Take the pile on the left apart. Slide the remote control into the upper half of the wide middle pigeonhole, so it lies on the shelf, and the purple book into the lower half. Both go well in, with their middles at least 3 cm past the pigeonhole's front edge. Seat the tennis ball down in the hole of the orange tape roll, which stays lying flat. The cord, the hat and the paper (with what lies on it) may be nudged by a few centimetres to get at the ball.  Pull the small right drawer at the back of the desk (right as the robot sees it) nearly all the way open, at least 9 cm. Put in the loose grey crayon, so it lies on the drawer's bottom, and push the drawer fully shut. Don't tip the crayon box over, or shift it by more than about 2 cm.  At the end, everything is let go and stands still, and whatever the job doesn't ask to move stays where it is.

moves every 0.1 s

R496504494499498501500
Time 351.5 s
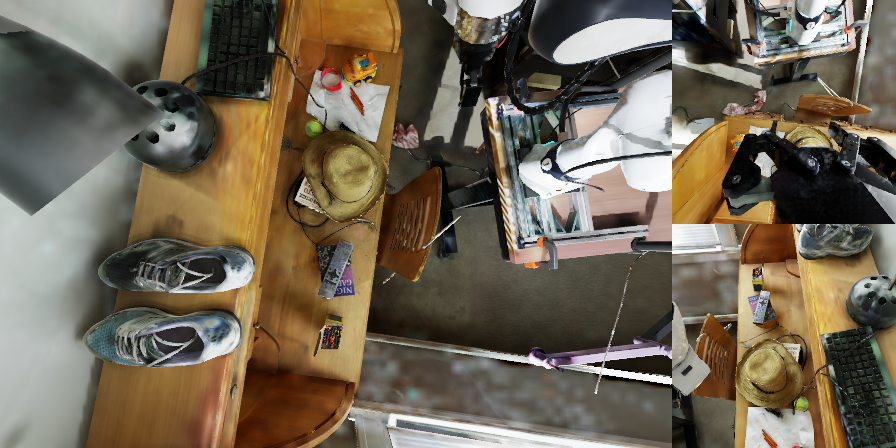C586 R566635332529596498494500400084e663559314

R491508487498496503500
R481516475495491506500
R474523464493486508500
R465531452490480510500
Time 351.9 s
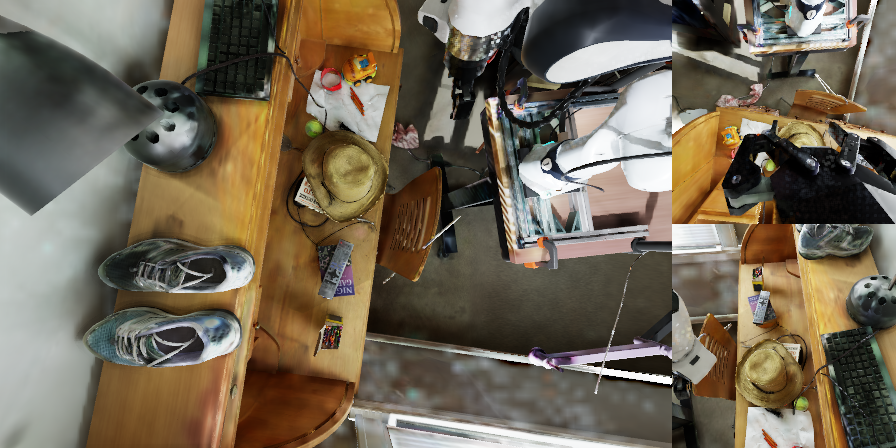C586 R560639325524597496502496400084e661560313

R459537444488476512500
R455541438486474514500
R453542436486473515500
R453542436486473515500
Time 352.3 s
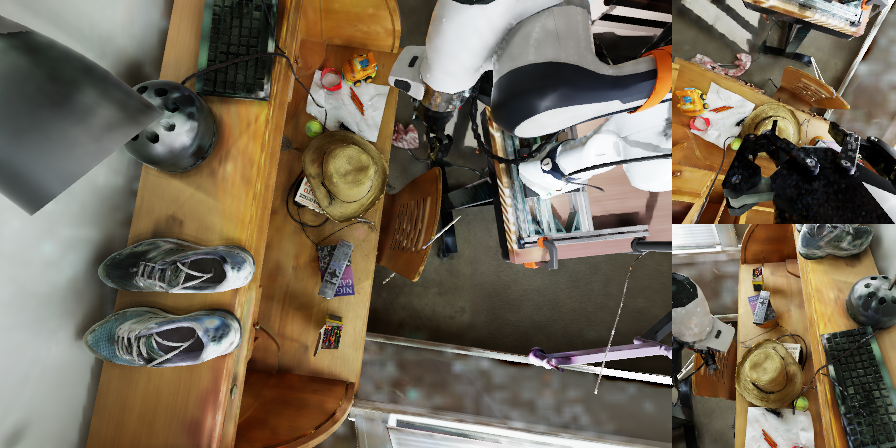C586 R546650306512599488529485405084e656561311

R453542436487473516500
R453542435488474516500
R453542435488474517500
R454542434489475517500
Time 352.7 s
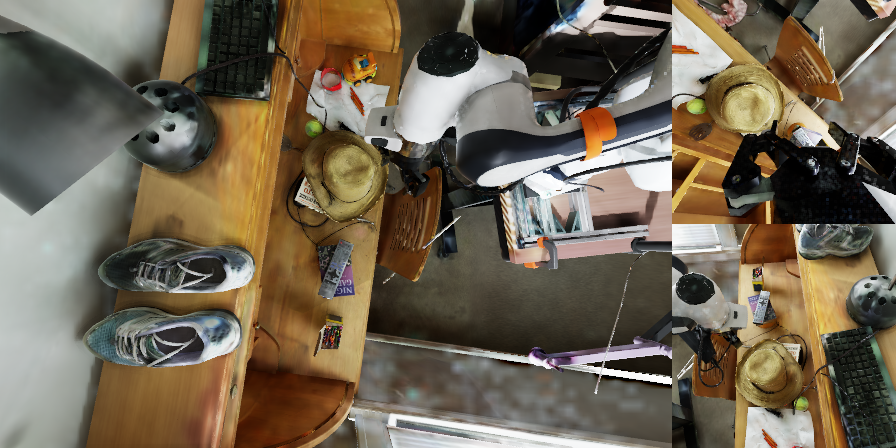C586 R533663286501597477555481419084e646563308

R454542434489476518500
R454542434491478518500
R453542433491479518500
R453541433493480519500
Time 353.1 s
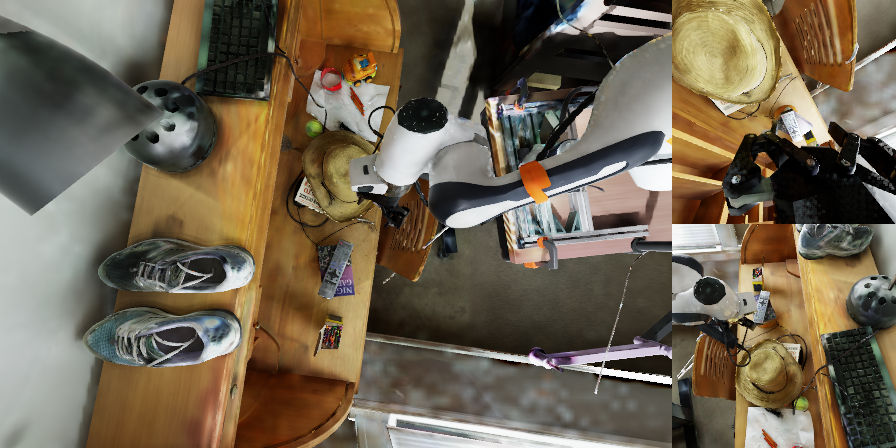C586 R521676266490594467574485435084e635568304

R452541434494481519500
R456537441496484517500
R460533448496486515500
R466524461497489512500
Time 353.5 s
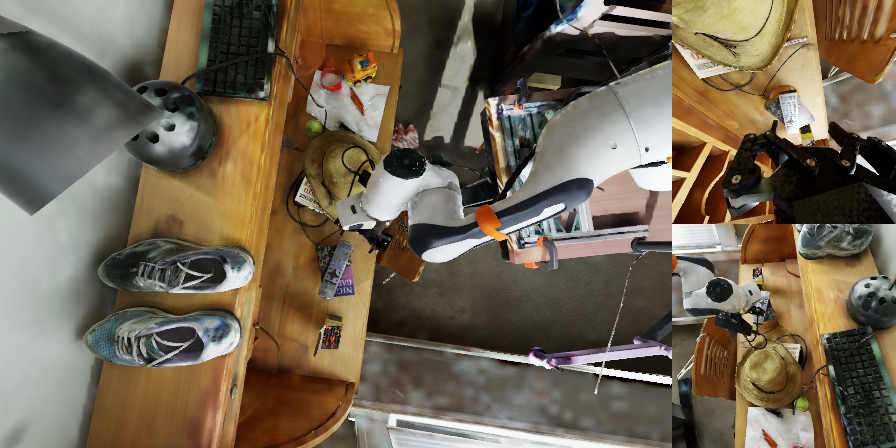C586 R511688248481590461585495448084e624575299

R471517471497492509500
R478509482497494507500
R483503488498496505500
R488500493498497504500
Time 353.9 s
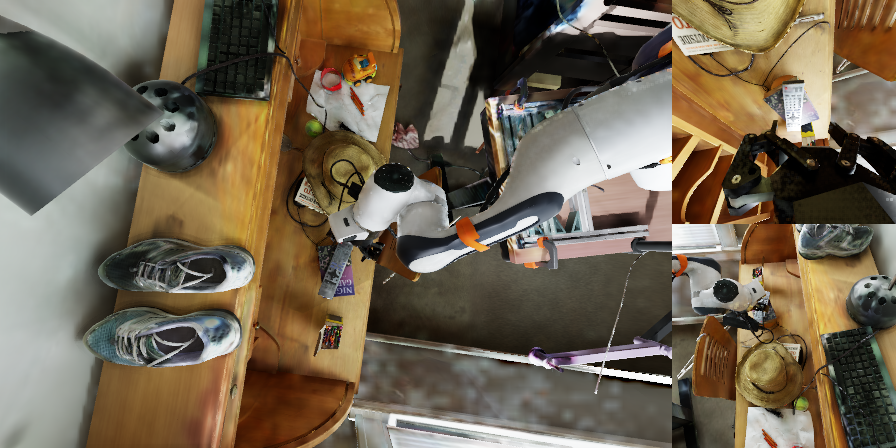C586 R506692243479589459588498452084e619580297

R490498496499498503500
R492498497499499503500
R494498497
R494499498
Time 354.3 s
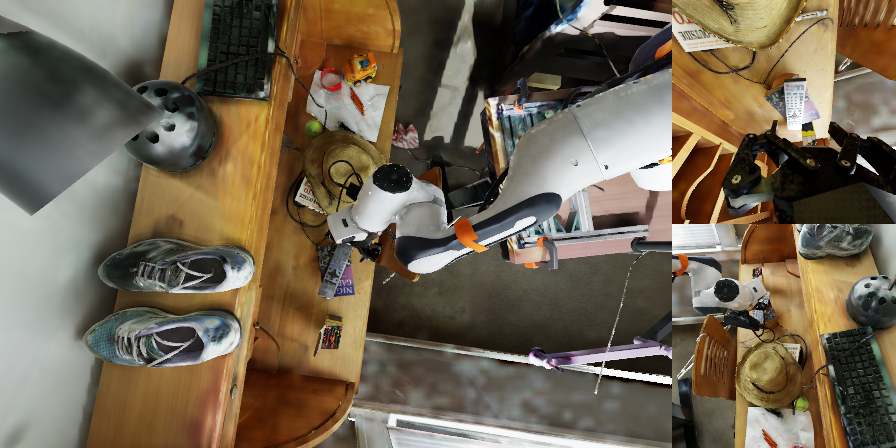C586 R505692242479588458588499453084e618580297

R495499498
R496499498
R497500499
R498500499
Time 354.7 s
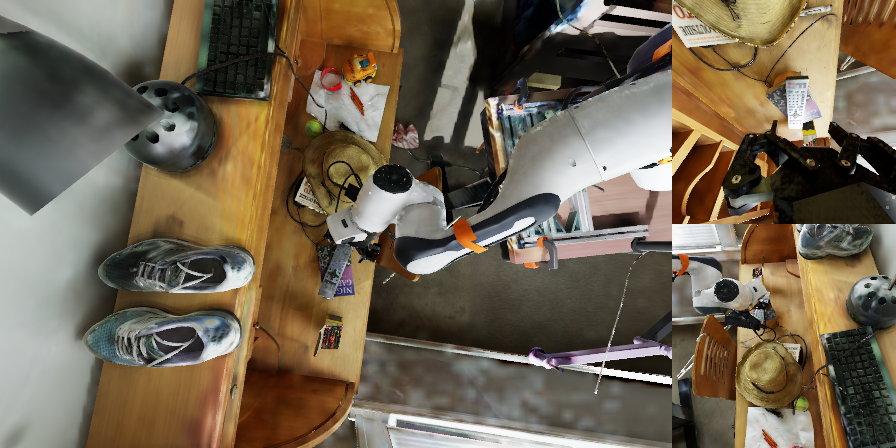C586 R504692242477588458588500453084e618581297

hold
hold
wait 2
R500507502498499500500
R501514502496497501500
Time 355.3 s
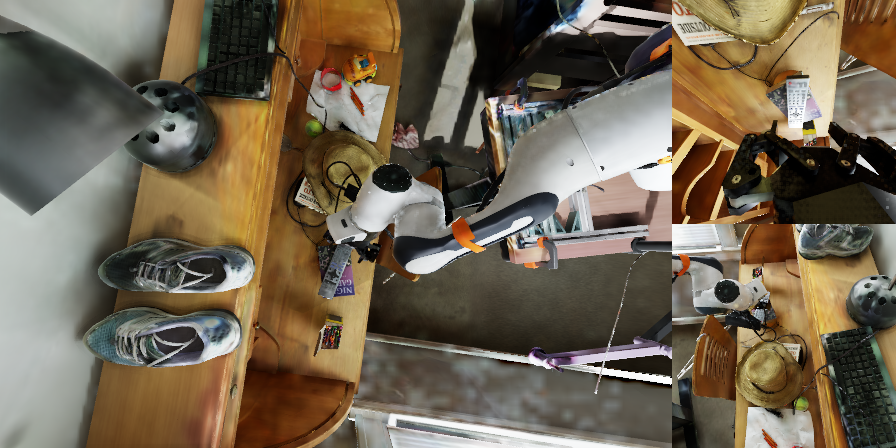C586 R504692241477587456589500454084e617581297

R501528505493495503500
R501540507491494504500
R502544507491494504500
R502542507493495504500
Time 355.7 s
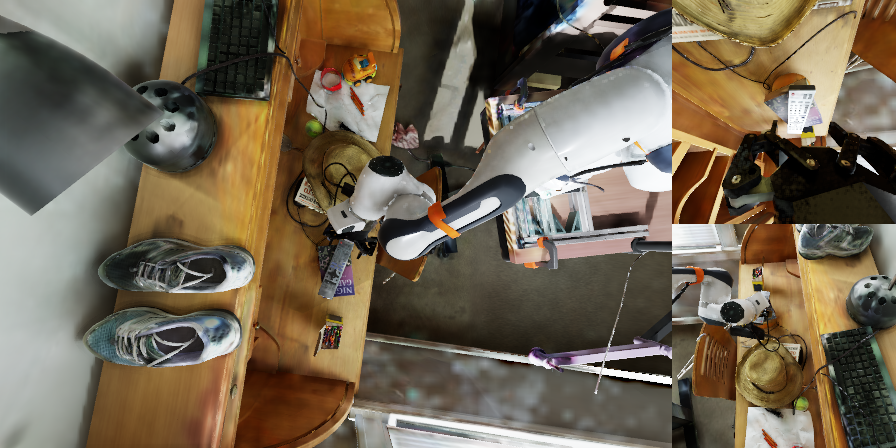C586 R504703243477582447591499459084e612586301

R502533503495496503500
R501525500497497502500
R500518497498498501500
R499515496
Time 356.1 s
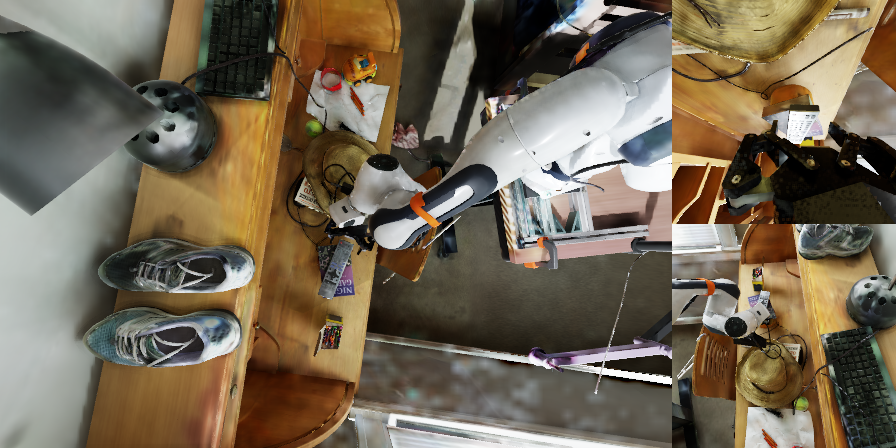C586 R505711245477579444592499461084e608591304

R499512496
R500510497
R500506498
R500503499
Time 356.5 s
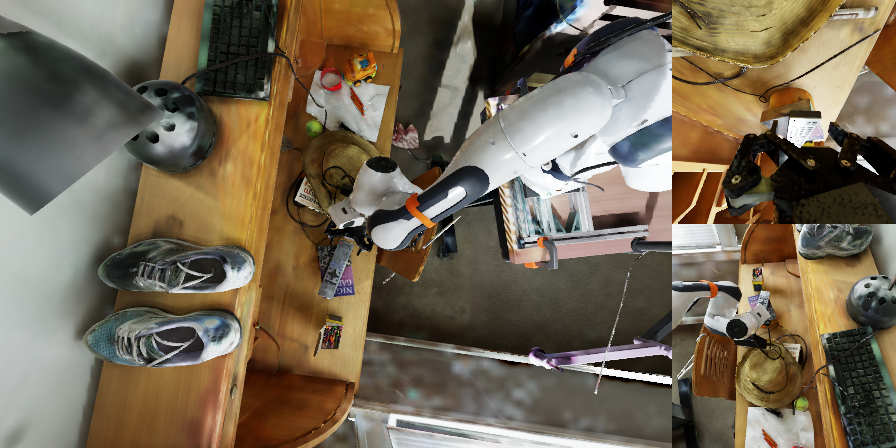C586 R504714244477579443592499462084e606593305

hold
hold
hold
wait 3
R500500500500500500460
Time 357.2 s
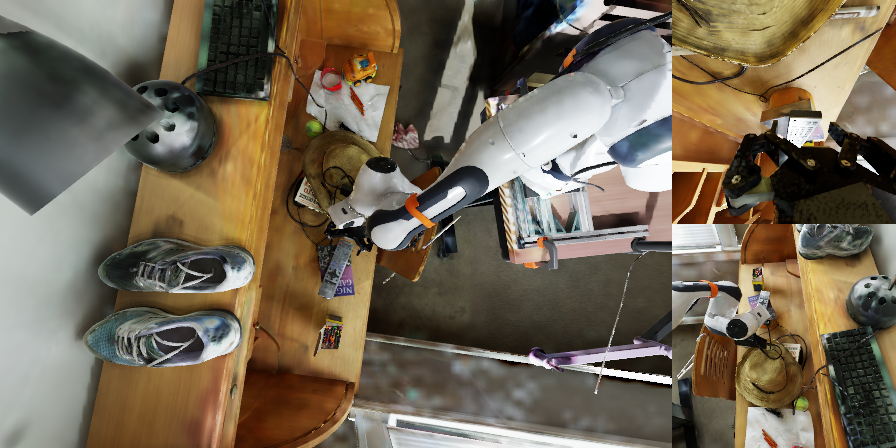C586 R504714244477579443592500462083e606593305

R500500500500500500460
R500500500500500500460
R500500500500500500460
R500500500500500500460
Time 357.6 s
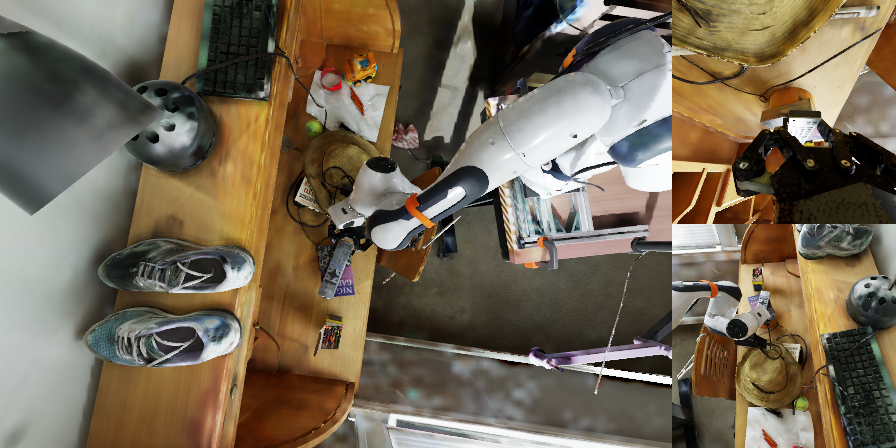C586 R504714244477579443592500462051e606593305

R500500500500500500460
R500500500500500500460
R500500500500500500460
R500500500500500500460
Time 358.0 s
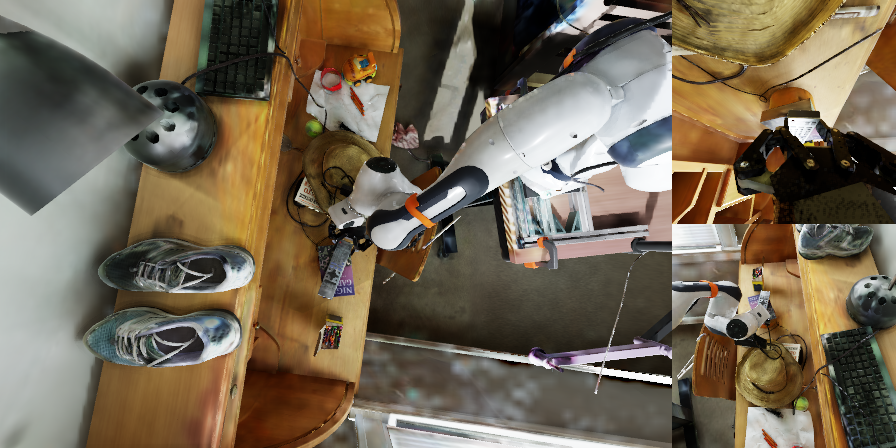C586 R504714244477579443592500462049e606593305

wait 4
R500491500
R500482500
R500464504500504501490
R500448509500507501490
R502438522503516497490
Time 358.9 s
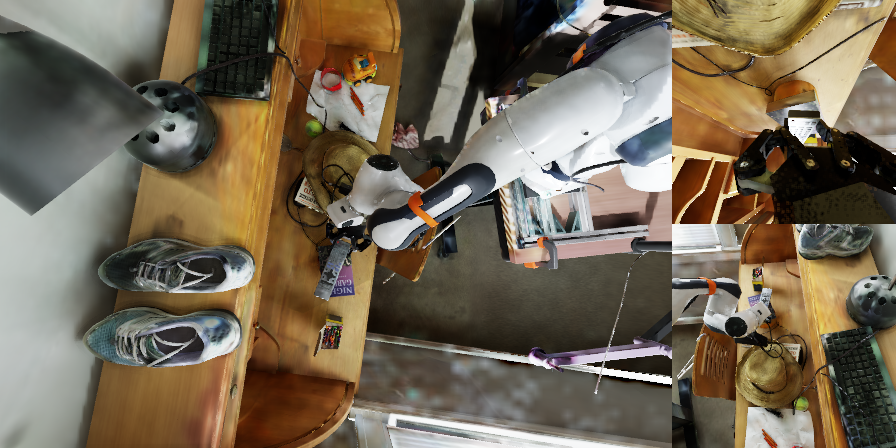C586 R502707244473578444591501459049e609590304

R507435535507524492490
R511439546510530490490
R514444549511534490490
R516450546510535492490
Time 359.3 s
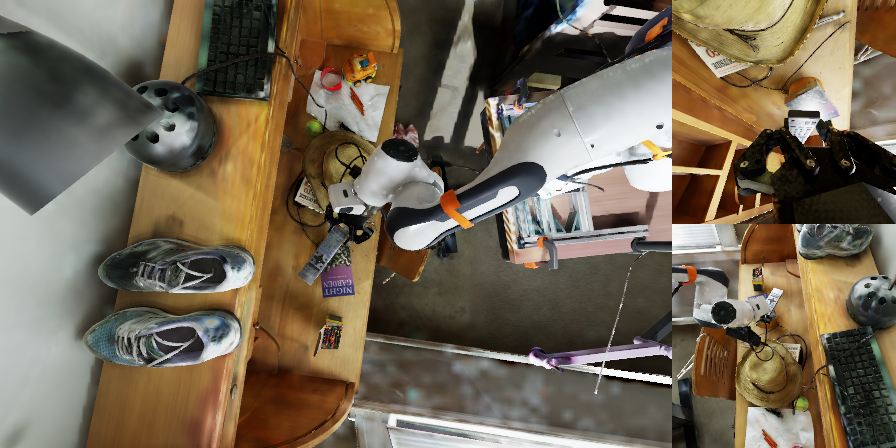C586 R499691256465584458576500435049e619580302

R516455543509536493490
R516462539508535496490
R514466535507534498490
R513471531506533501490
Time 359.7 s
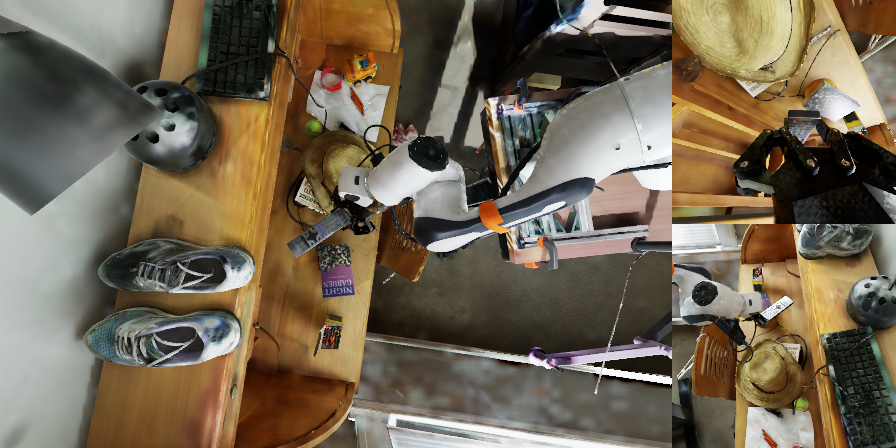C586 R500681267458588479551505414049e628573298

R512474528504531503490
R510478526502530506490
R509481524501529507490
R508484523499528509490
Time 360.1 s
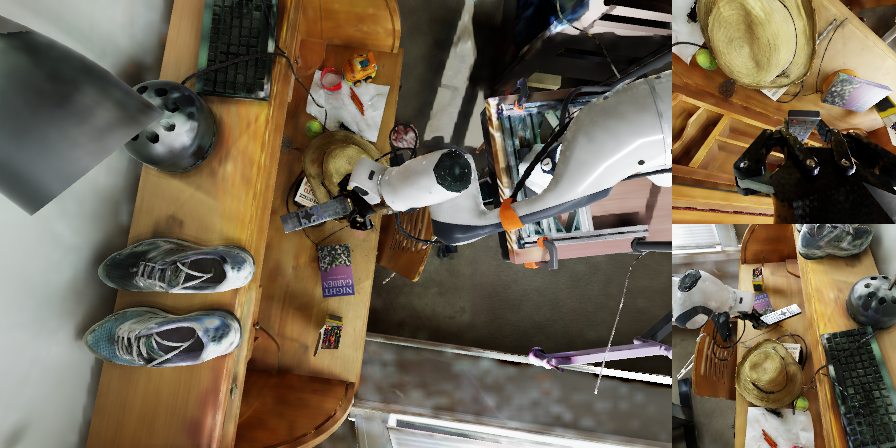C586 R500675274449586497525512404049e633570295

R506485521497527511490
R503489521493525516490
R500493522489524519490
R499497520489520517490
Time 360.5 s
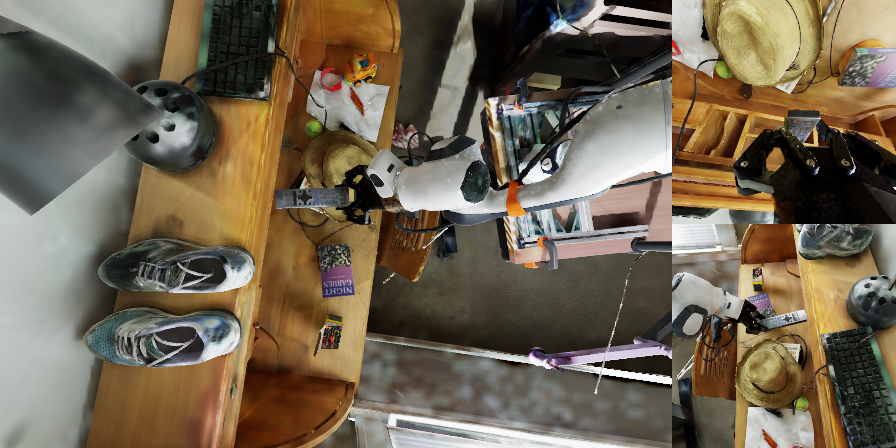C586 R499672280436576507499508400049e636570290

R498499518491516514490
R497498512494512510490
R498496508496509506490
R499496505497506503490
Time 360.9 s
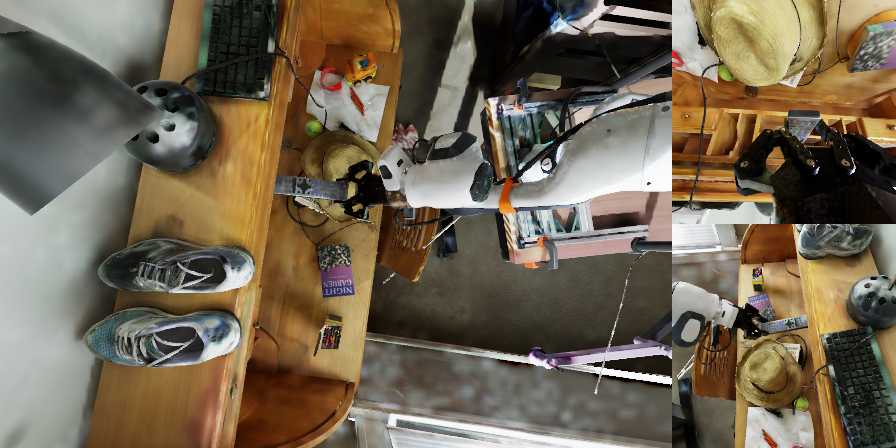C586 R498672284430571510488502401049e636572282

R500496504498504502490
R500495504498503501490
R501496503498503501490
R501496503498503501490
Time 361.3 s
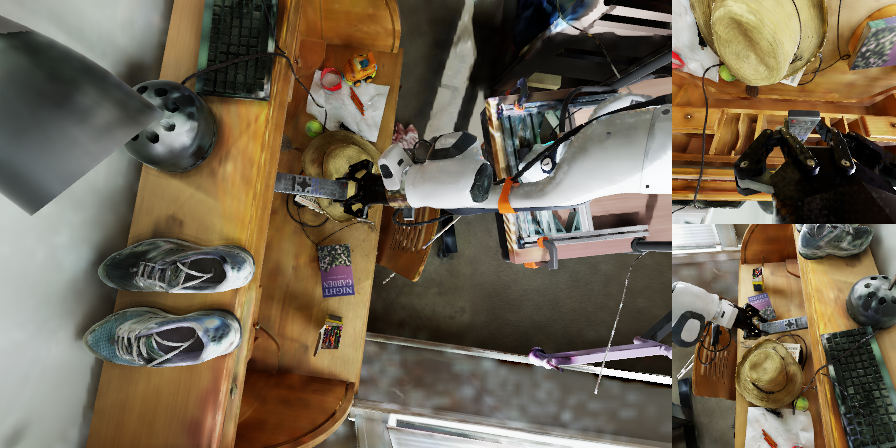C586 R498671284429570511487501401049e637573281

R501497502
R502499501
R502501501
R502502501
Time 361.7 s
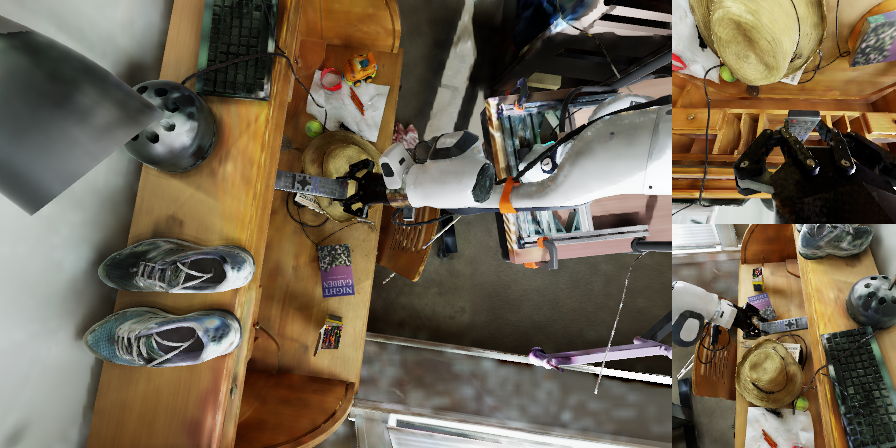C586 R498670284429570511485500401049e637573281

R501502500
hold
hold
hold
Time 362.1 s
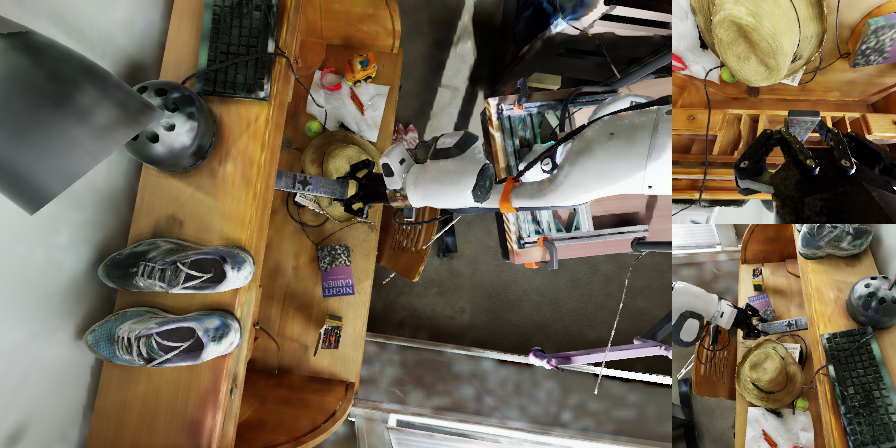C586 R499671285429570511485500401049e636573281

hold
R490500501
R481501502500500501490
R462502505
R446503507501500502490
R433502510
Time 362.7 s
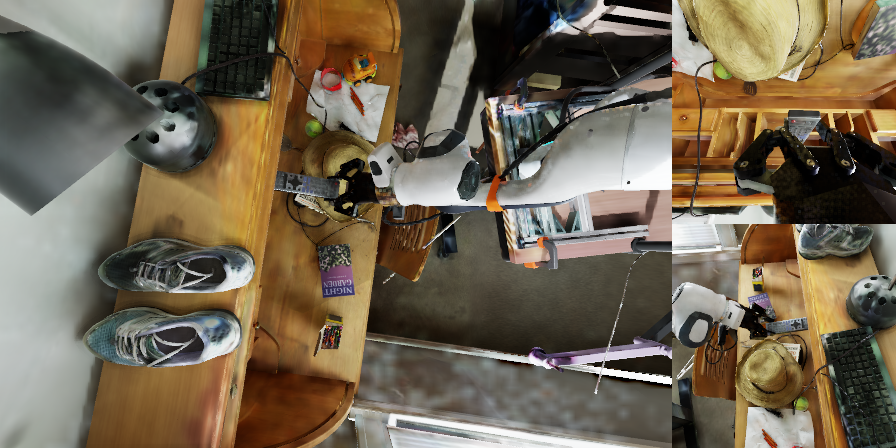C586 R490672285428569510485498401049e630576283

R426502511
R427503511
R430502509
R442503506
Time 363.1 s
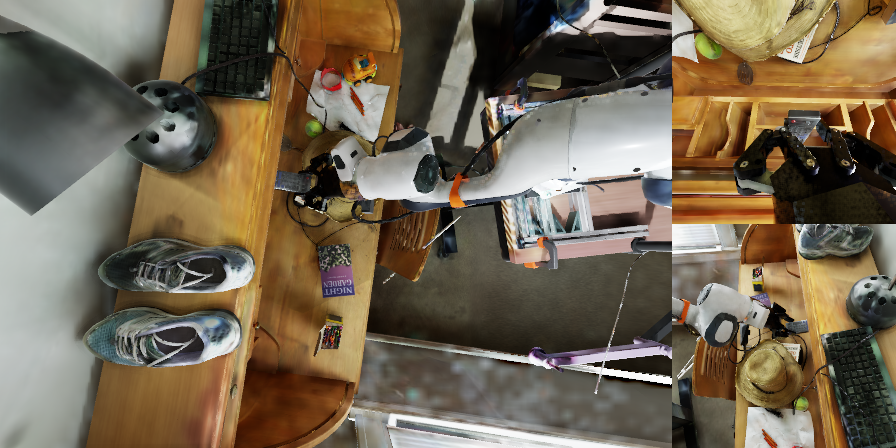C586 R472672289427568511485499401049e618583289

R453503503
R464503501
R470503501
R473503502
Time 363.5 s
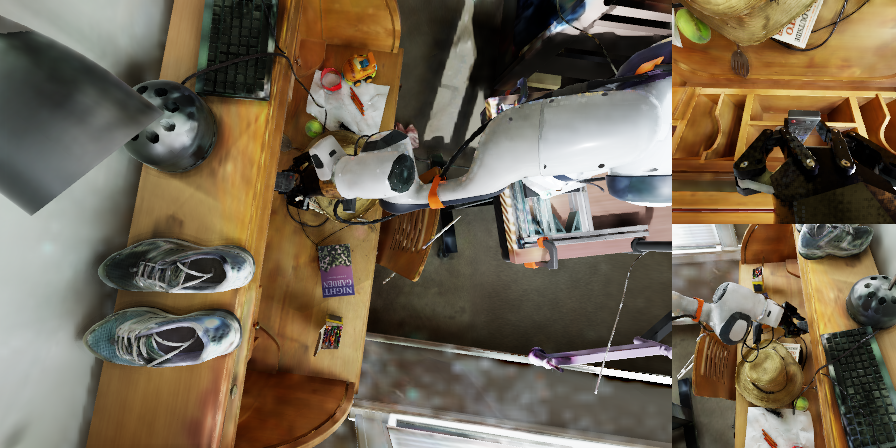C586 R462673290427567511485500401049e612589291

R475503503
R479503503
R483502502
R488502501
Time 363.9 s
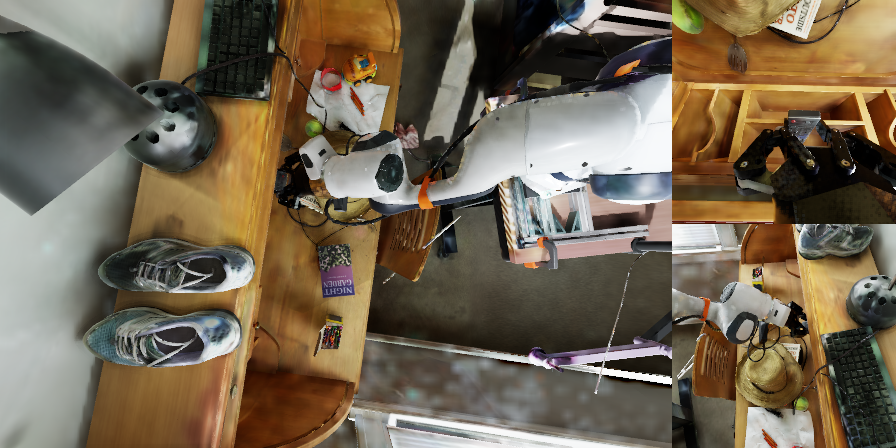C586 R458673290427567511485500401049e608592292

R492502501
R494502501
R496502501
R497501501
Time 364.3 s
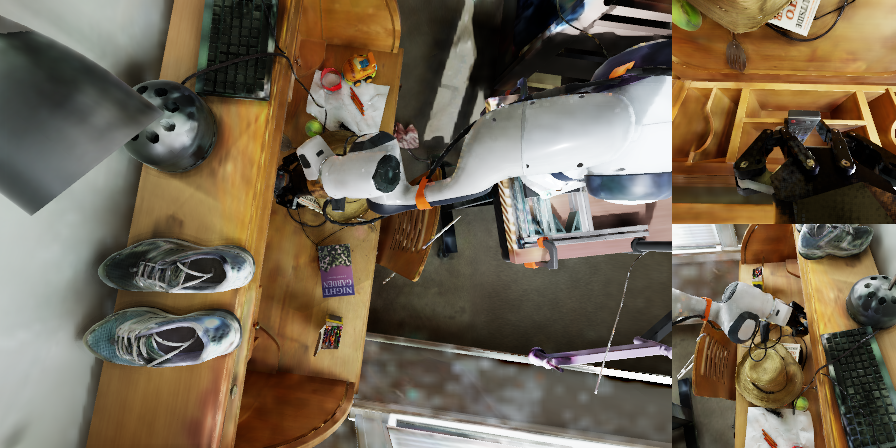C586 R456673290427567511485500401049e608593292

R497501502
R497501501
R498501501
hold
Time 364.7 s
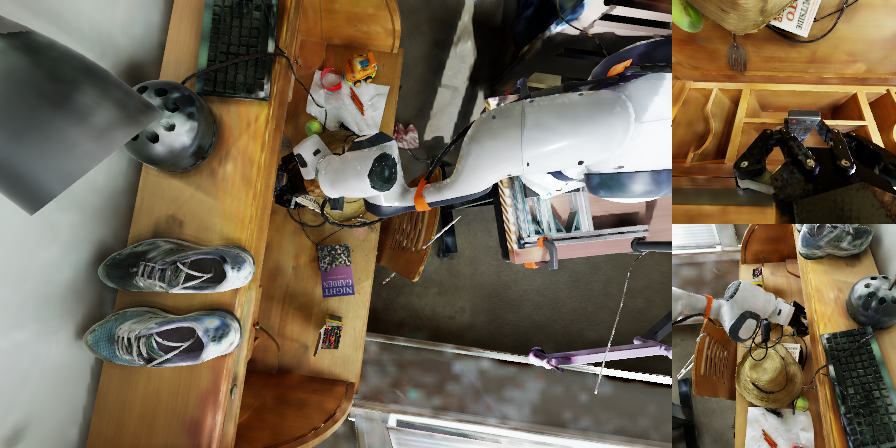C586 R456673290428569511485500401049e607594293

hold
hold
hold
R499500501500500500519
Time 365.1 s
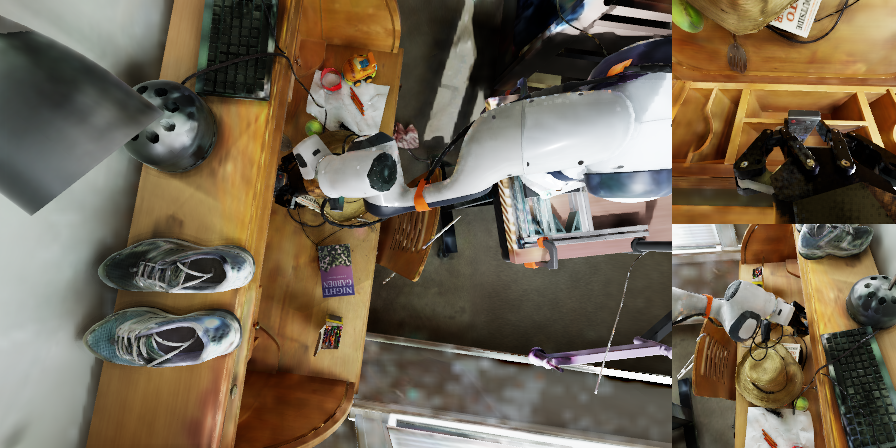C586 R456673290428569511485500401049e607594293

R499500501500500500519
R499500501500500500519
R500501501500500500513
R502503499
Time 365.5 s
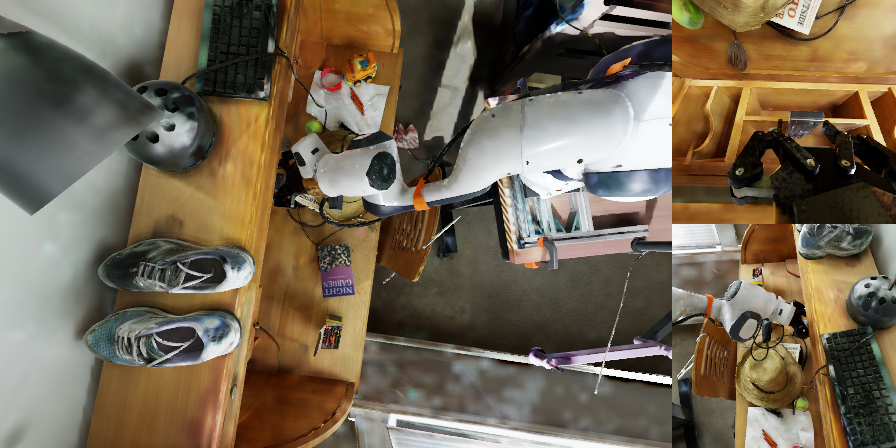C586 R455673291428568511485501401068e607594294

R502503498
R502502498
R502501499
hold
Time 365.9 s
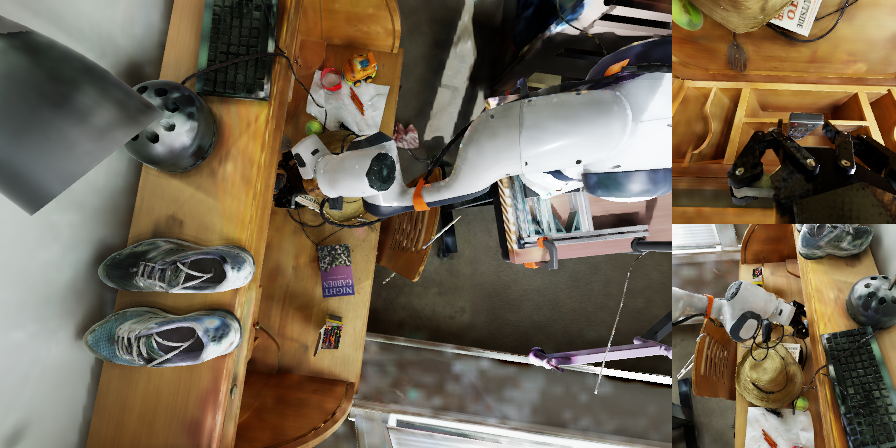C586 R455673291428569511485501401068e607594293

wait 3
R510496499
R519492498
R534489492502499500500
R547485487503498501500
R551492480502488504500
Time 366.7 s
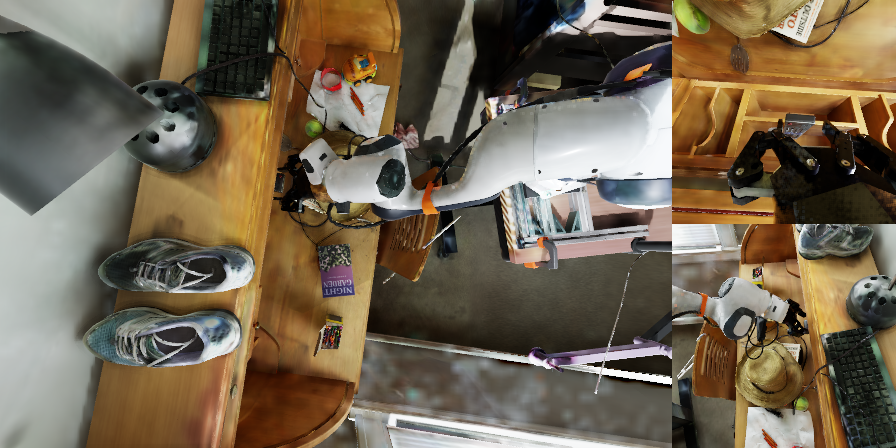C586 R461672287427568512488504401068e611590291

R551502476501479506500
R548510478500472505500
R545511480501469502500
R546505471507470496487
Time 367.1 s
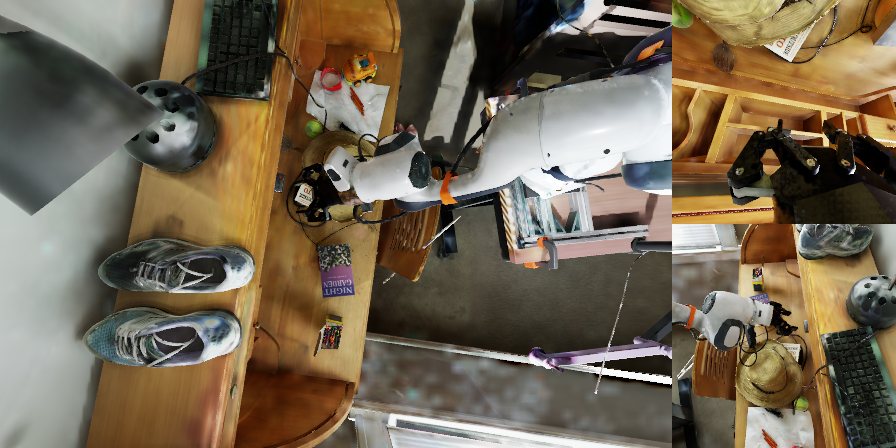C586 R472677279425566494512506401067e614585295

R548496462514473492487
R554493446525476488489
R561497434534480485500
R563505428541484488500
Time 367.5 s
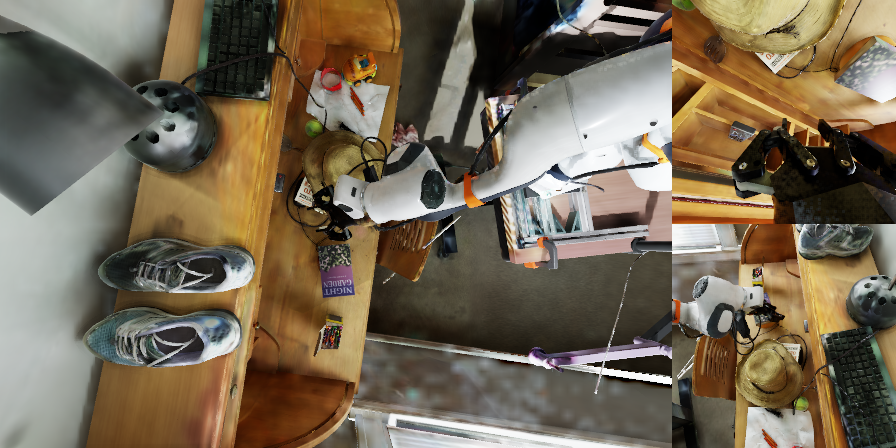C586 R485678263436577495537525411055e619580299

R560512430545486494500
R552521437546489504500
R541527444544491512500
R530534445542492520500
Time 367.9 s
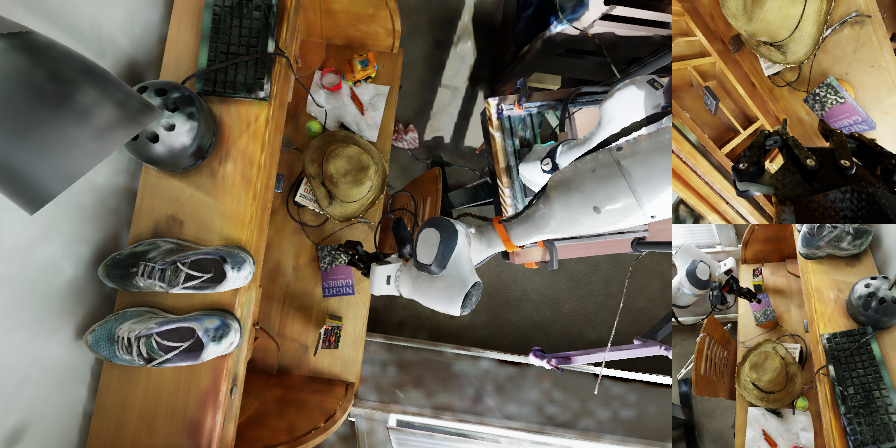C586 R504685240435573523548562439055e626579283

R522539443540492525500
R518545438536492529500
R516548433532492532500
R513544434525493529500
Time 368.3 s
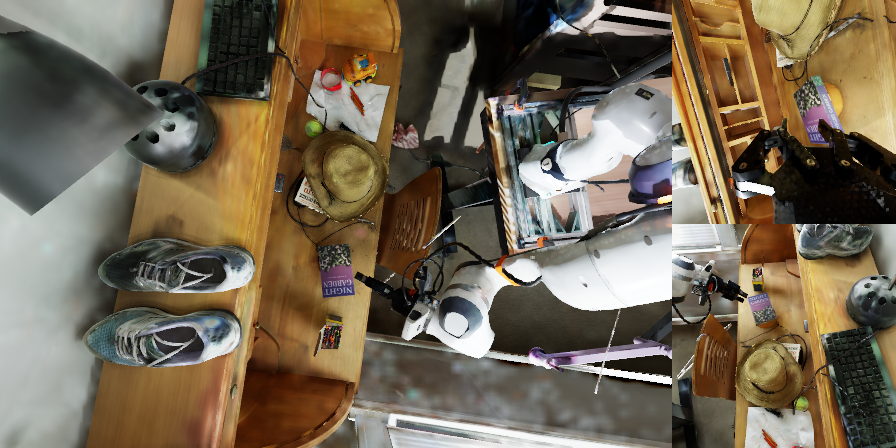C586 R516699223419542540533590473055e628591262

R511540436520493526500
R504532448515493519500
R499526459511494513500
R492522474506495509500
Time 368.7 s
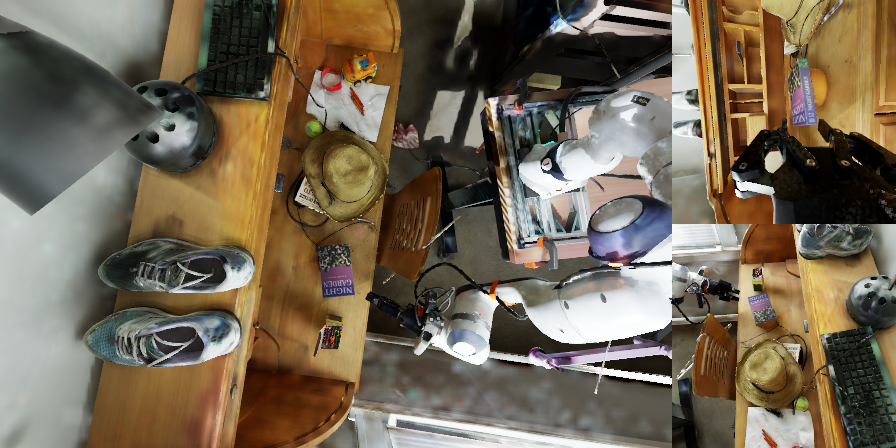C586 R522711209412522541520598491055e631608247

R488520485503496506500
R487514491502497504500
R489510494501497504500
R491505494500498503500
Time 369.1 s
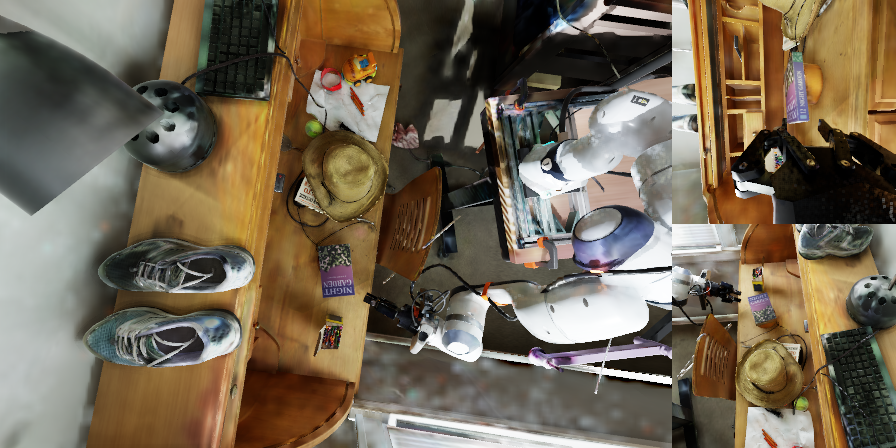C586 R520716207411519541518598493055e630615244

R493501494500498503500
R494499495500498503500
R494499496500498502500
R495500496500498502500
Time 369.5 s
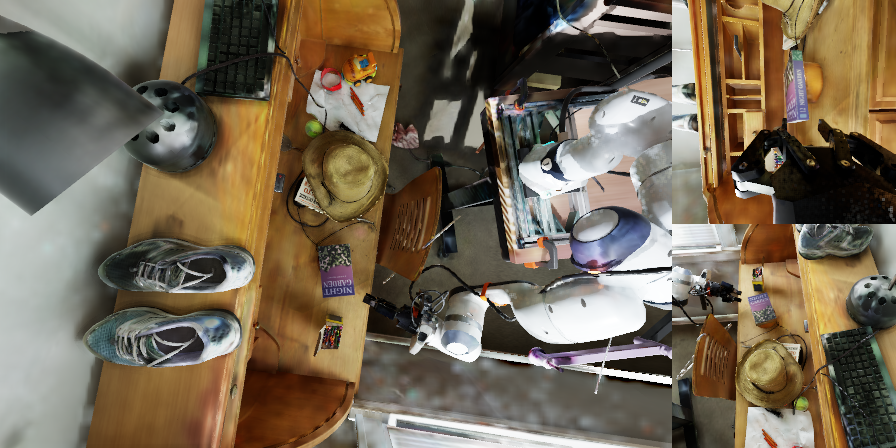C586 R520716207411519541517598493055e630616244

R495500497500498502500
R496500497
R497501498
R498501498
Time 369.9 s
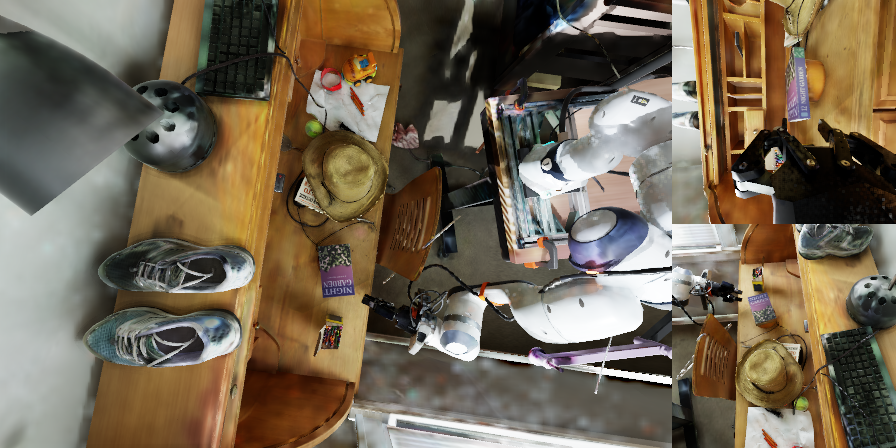C586 R519716206410517540516598495055e630617244

hold
hold
hold
hold
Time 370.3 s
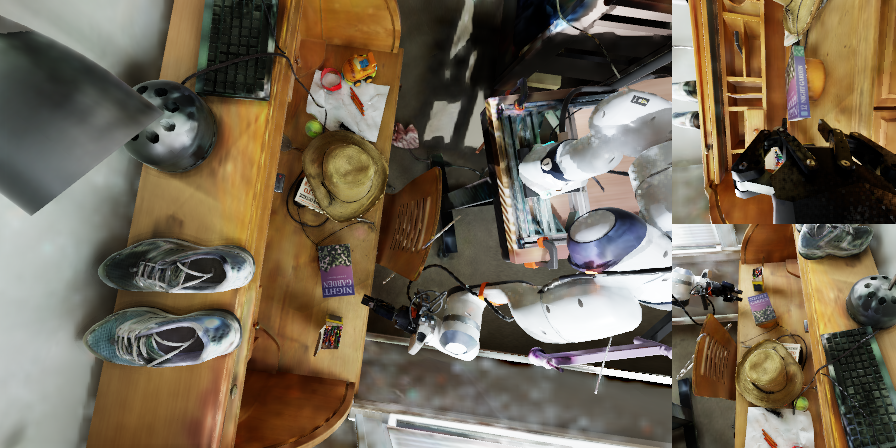C586 R519716206410517540516599494055e630617244

hold
R496505503
R491511506
R485514508
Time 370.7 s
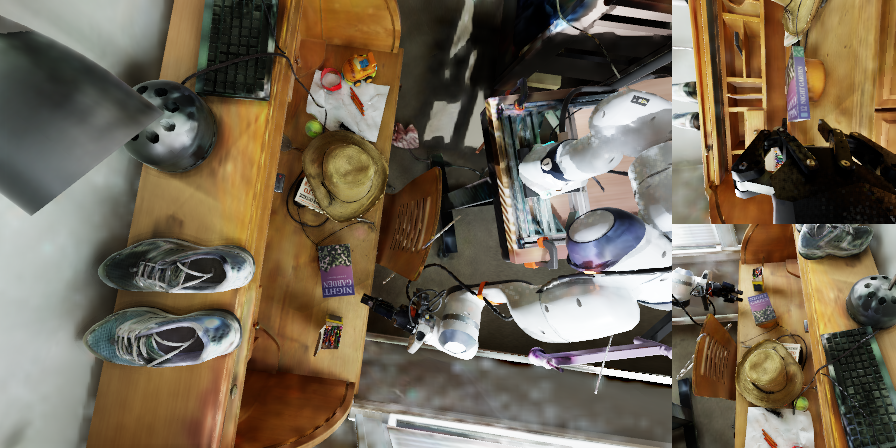C586 R518717207410516540515599494055e629618244

R480515509
R477512508
R475509507
R477507505
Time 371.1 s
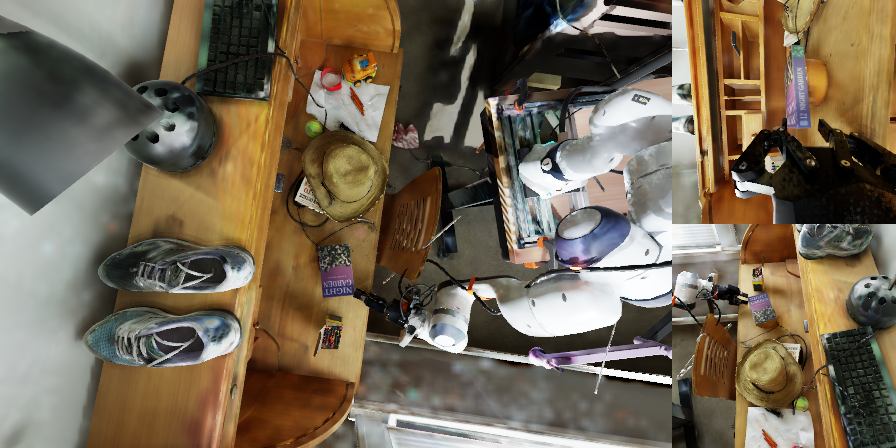C586 R512719211410515541514599494055e627621245

R478505504499499498500
R483505502499498498500
R488505500499498497500
R493505499499498497500
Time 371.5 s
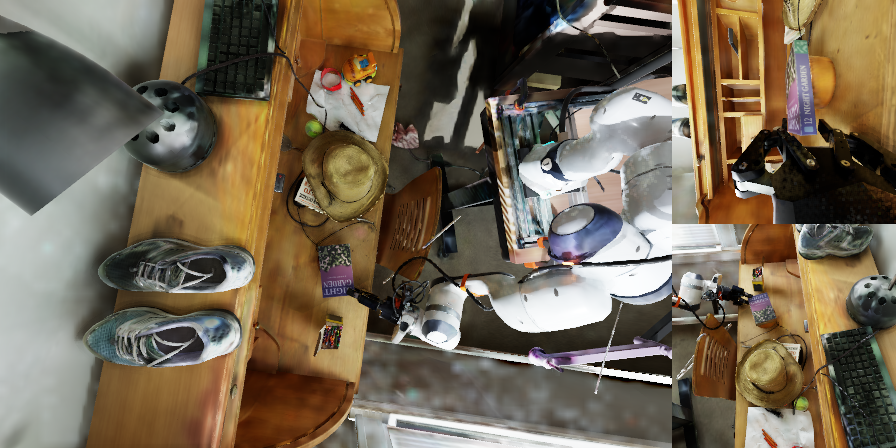C586 R507719212410515540513599494055e625623246

R496505498500499497500
R498505497
R498505497
R498505498
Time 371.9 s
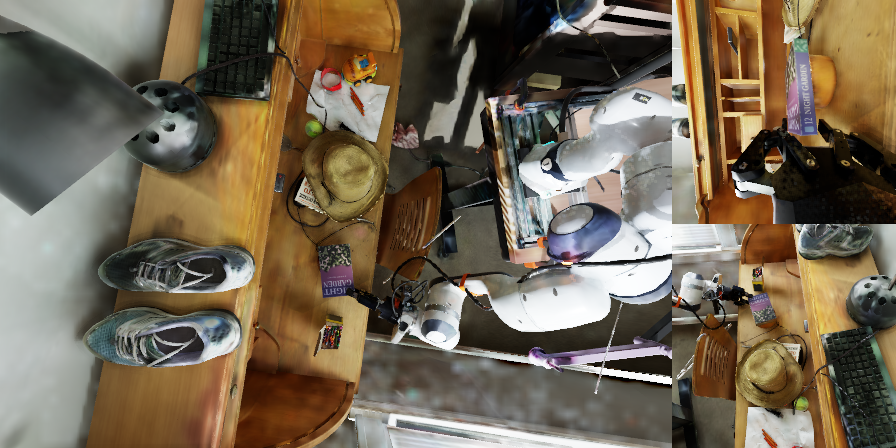C586 R507719212410515540513599493055e624623246

R498505498
R498504499
R499502499
R499501500
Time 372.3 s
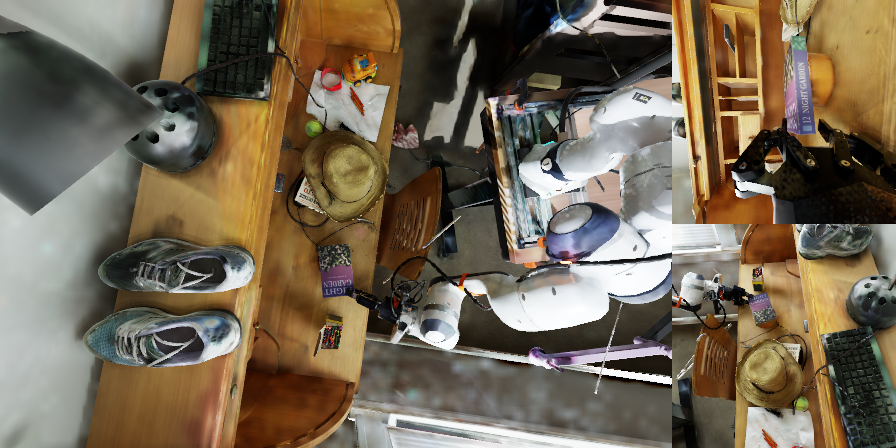C586 R506720212409517539515599493055e624623246

hold
hold
hold
hold
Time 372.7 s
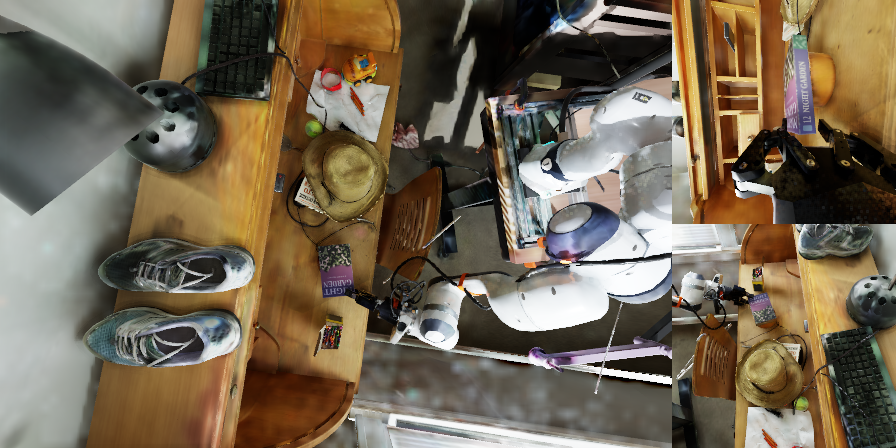C586 R506720212409517539516599494055e624623246

R501500501499500500460
R501500501499500500460
R501500501499500500460
R501500501499500500460
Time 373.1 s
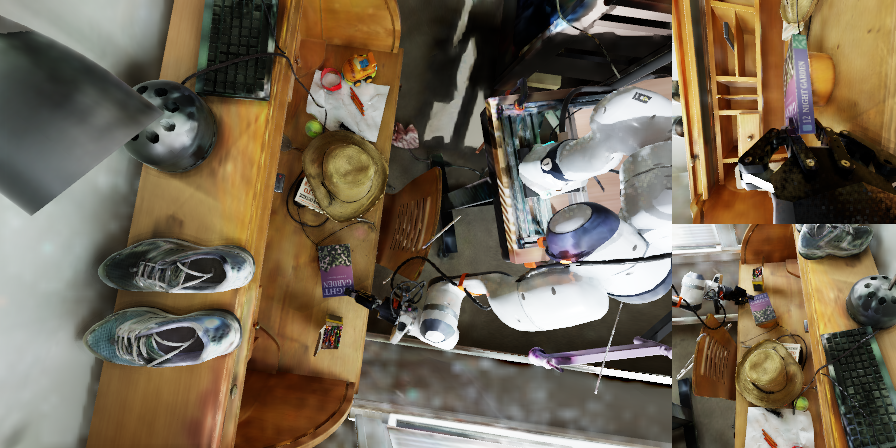C586 R506720211409517539516599494033e624623246

R501500501499500500466
R502500501500501500469
R502501502500501500469
R502501502500501500469
R502501502
R502501502
R502501502
R502501502
R502491502500501502490
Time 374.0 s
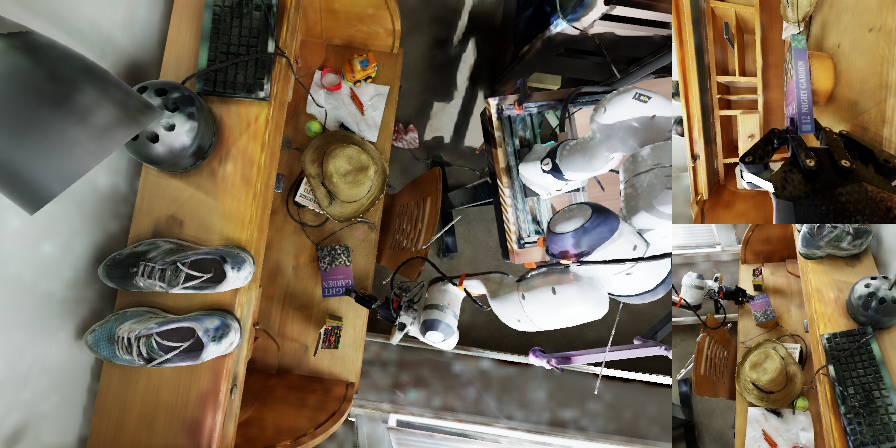C586 R506720211409517539516599494031e624623246

R502482502501500504490
R502465502502500507490
R502451502504500509490
R499445510504499510472
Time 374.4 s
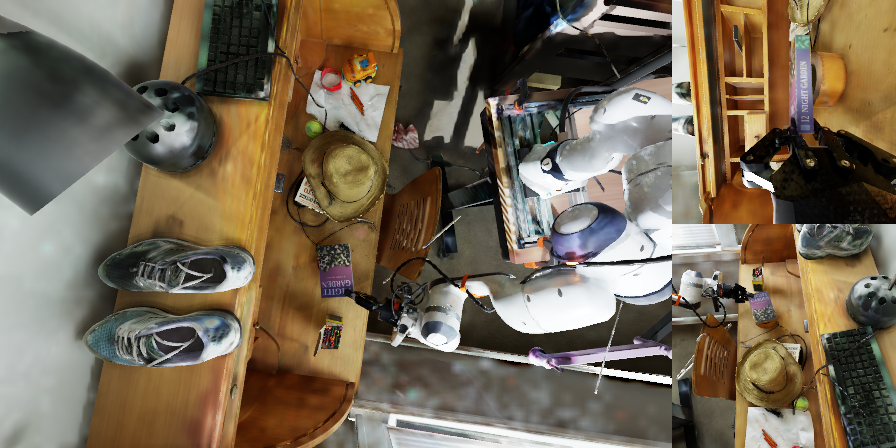C586 R505714212409513540512599495028e625621246

R496442518504498511473
R487445536504495509473
R480451551503492508490
R474455567502490506490
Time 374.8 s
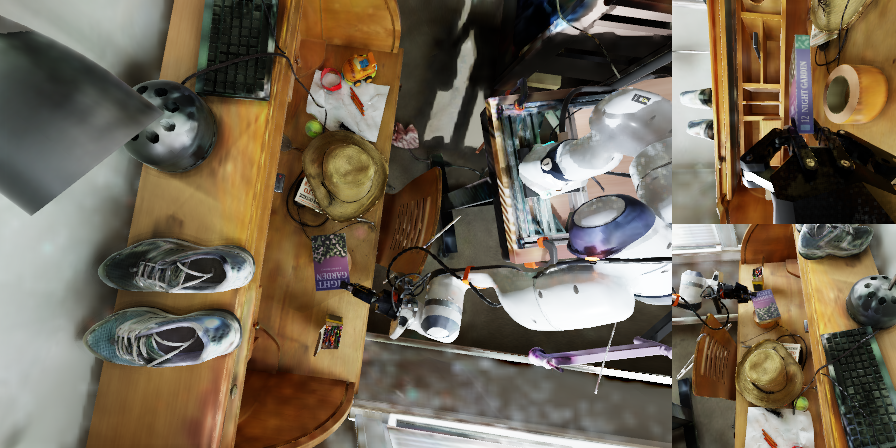C586 R501703222408504538504600499027e626613249

R472460576501488504490
R471463581500489502490
R473464581500489501490
R478467570499490501490
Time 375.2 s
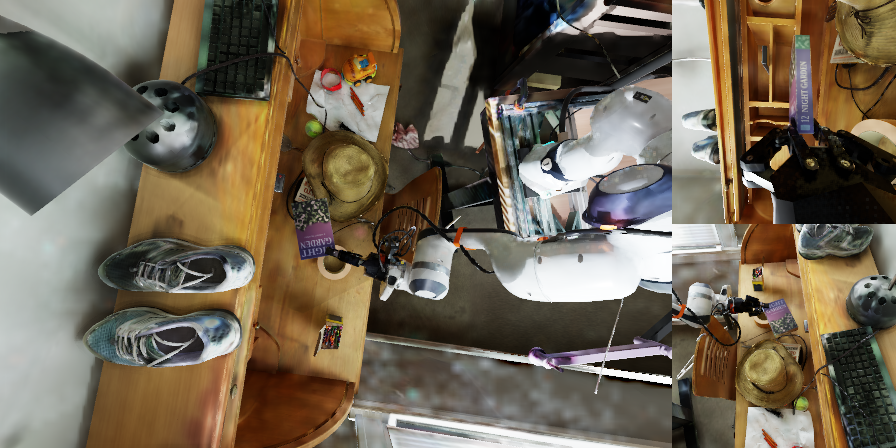C586 R490695248405501531501600501027e623603257

R482469560499490501490
R488474541499491501490
R492477526500492501490
R495481511500493501490
